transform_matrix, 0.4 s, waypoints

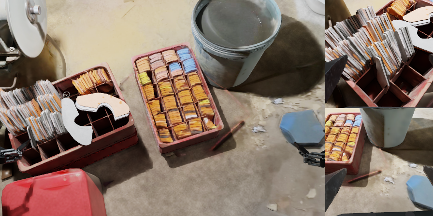R 416 -442 382, 75 32 -58, 38 -92 -2, 101. L 424 447 382, 75 -30 -59, -38 -92 -1, 101. Camera 135 2 1330, 36 0 -93, 0 -100 0
right matrix: 0.544 0.383 0.747 0.416 0.207 -0.924 0.322 -0.442 0.813 -0.020 -0.581 0.382; gripper: 0.101
left matrix: 0.537 -0.383 0.751 0.424 -0.236 -0.924 -0.302 0.447 0.810 -0.015 -0.586 0.382; gripper: 0.101

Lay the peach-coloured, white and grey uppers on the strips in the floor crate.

right matrix: 0.544 0.383 0.747 0.426 0.207 -0.924 0.322 -0.412 0.813 -0.020 -0.581 0.382
